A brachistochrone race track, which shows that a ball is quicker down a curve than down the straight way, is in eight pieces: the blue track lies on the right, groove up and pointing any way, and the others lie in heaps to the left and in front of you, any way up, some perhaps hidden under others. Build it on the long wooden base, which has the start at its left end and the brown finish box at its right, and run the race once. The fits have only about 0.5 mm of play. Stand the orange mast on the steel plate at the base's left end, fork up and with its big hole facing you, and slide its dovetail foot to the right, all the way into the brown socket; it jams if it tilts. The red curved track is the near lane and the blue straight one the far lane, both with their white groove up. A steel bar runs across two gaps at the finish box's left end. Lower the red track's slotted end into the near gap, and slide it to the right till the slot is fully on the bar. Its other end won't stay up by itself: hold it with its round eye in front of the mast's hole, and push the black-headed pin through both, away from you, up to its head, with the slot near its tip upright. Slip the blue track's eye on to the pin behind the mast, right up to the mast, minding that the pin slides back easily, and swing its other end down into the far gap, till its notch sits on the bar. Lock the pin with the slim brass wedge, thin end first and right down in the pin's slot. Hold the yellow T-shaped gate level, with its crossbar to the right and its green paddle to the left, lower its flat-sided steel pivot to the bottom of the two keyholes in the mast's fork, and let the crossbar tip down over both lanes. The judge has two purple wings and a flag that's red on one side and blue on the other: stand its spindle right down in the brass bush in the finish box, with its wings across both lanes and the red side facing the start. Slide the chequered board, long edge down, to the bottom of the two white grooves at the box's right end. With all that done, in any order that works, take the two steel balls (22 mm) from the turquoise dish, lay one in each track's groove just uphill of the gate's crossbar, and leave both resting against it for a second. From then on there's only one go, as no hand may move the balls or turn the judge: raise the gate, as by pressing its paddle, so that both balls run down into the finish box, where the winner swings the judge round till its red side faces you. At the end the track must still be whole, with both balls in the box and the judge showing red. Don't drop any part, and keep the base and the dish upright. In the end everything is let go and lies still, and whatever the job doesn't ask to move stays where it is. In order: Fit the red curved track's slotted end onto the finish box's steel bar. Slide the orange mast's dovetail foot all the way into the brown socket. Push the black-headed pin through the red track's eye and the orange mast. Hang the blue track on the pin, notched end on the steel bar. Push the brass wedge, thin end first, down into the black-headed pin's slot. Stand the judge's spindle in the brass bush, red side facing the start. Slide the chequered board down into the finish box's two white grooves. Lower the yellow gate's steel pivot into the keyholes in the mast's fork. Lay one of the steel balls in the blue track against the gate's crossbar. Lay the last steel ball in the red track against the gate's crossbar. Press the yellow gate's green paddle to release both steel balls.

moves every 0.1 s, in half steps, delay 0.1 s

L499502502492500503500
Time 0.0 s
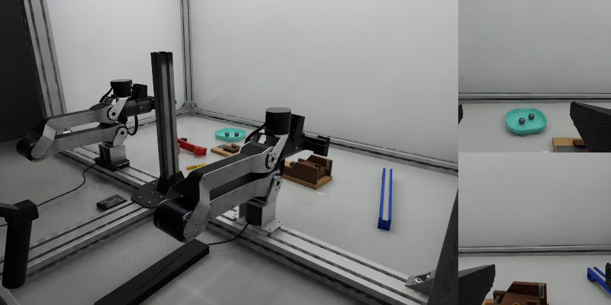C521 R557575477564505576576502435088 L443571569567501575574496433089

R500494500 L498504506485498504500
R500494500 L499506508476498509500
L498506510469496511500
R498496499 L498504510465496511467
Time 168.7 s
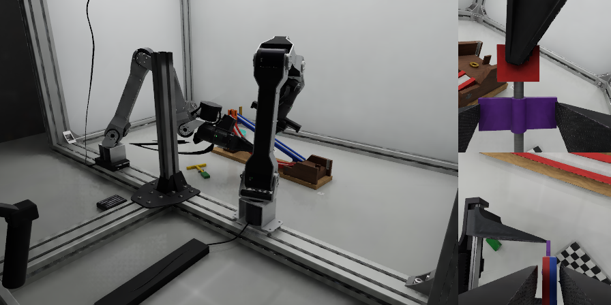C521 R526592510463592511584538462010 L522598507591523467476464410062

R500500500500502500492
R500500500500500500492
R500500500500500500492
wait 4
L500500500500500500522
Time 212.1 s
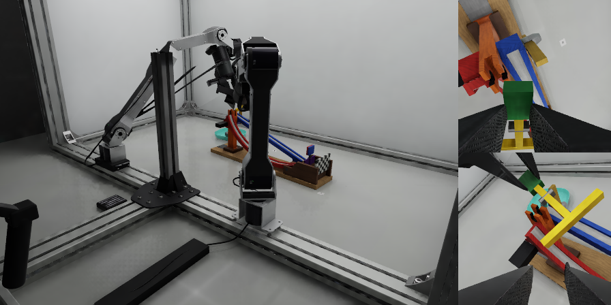C521 R506574546489562577594531488027 L505573575534590474587481545020

L475506507478472506490
L482500501486480503490
L487496501488484502490
L489496500488484502490
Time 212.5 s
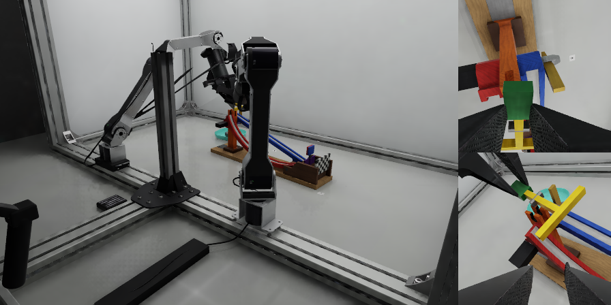C521 R506574546489562577594531488027 L501574577535589469579490560020

L488498503488484502490
L488498502489486500490
L488496502489486500490
L488496502488486502490
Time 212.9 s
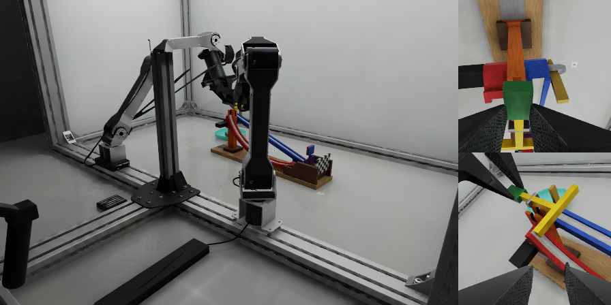C521 R506574546489562578594531488027 L498575578536587466573496568020

L494496499493490501490
L497494497496494500490
L500492496
L502490496
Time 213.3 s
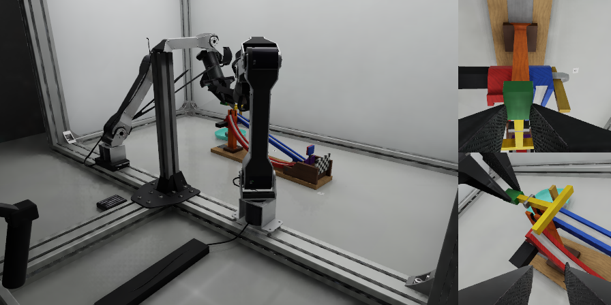C521 R506574546489562578594531488027 L497576578536587465570500571020

L502490496
L502490496
L502492496
L501496498
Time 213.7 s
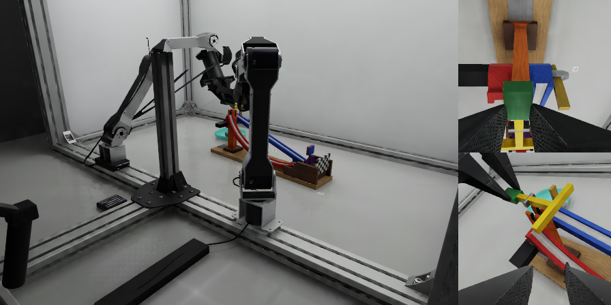C521 R506574546489562578594531488027 L497575578537586465570499572020

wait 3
L498500504
L494502508502502501490
L494508508
L498516506
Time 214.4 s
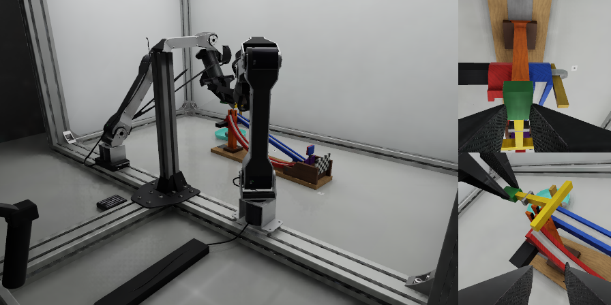C521 R506574546489562578594531488027 L497575579537586465569499572020

L498518504
L499514502
L499506502
L499504502
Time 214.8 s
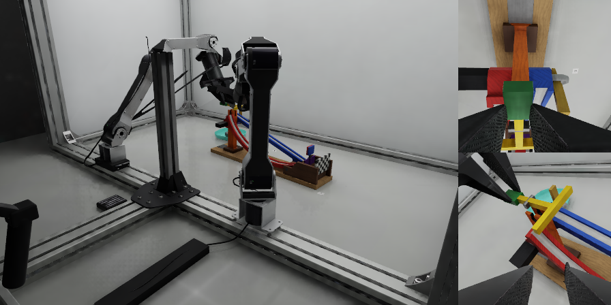C521 R506574546489562578594531488027 L497577579537586465569500572020

hold
hold
hold
hold
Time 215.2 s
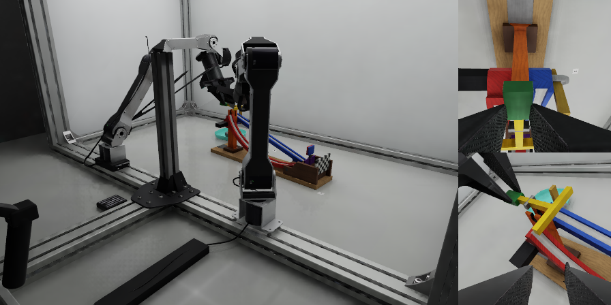C521 R506574546489562578594531488027 L497577579537586465570500572020

hold
L502500501
L503504499
L501510498
L500508500
L498504499
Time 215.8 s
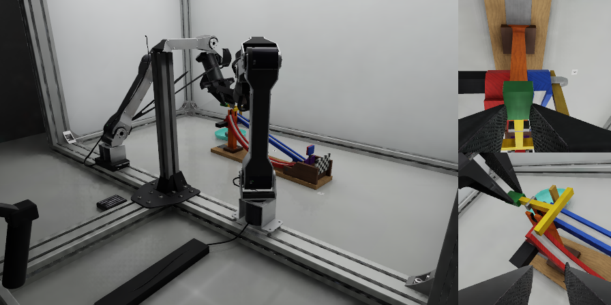C521 R506574546489562578594531488027 L497578579537586465570499572020

hold
hold
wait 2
L503504499
L503508499
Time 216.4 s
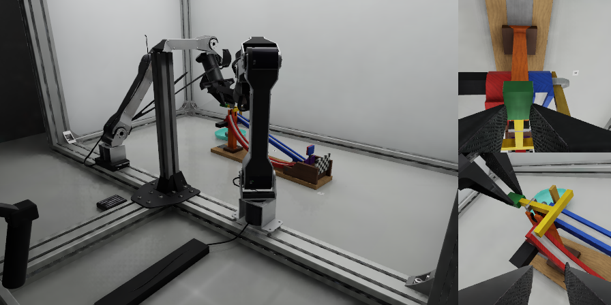C521 R506574546489562578594531488027 L497578579537586465570499572020

L501512498
L501512498
L500512500
L497514501
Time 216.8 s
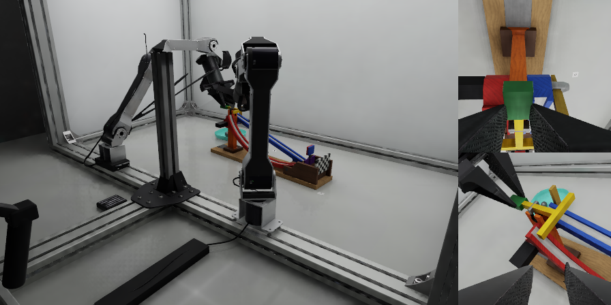C521 R506574546489562578594531488027 L497580579537586466570499572020

L498516499
L502520496
L502518496
L501522498
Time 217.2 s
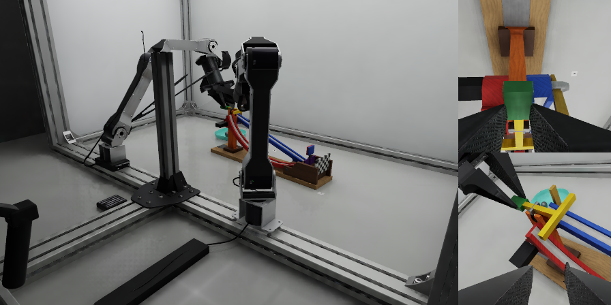C521 R506574546489562578594531488027 L497581579538586466570498572020

L500524500
L500522500
L498514499
L500508500
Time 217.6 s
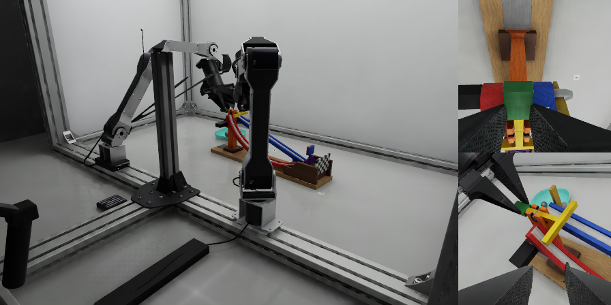C521 R506574546489562578594531488027 L497584579537586466570498572020

L500506500
L500506500
L500506500
L500506500
L500504500
L500504500
L500504500
L500504500
L500504500
L500504500
L500504500
hold
hold
L500500500
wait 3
L500500500500500500522
L500500500500500500522
L500498500500500500517
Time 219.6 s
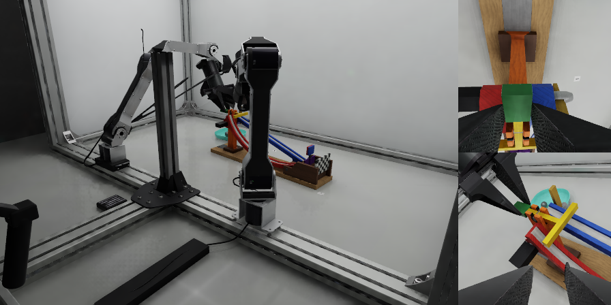C521 R506574546489562578594531488027 L497585579536587465570499572039

L501490498
L501490498
L501492498
L500492500
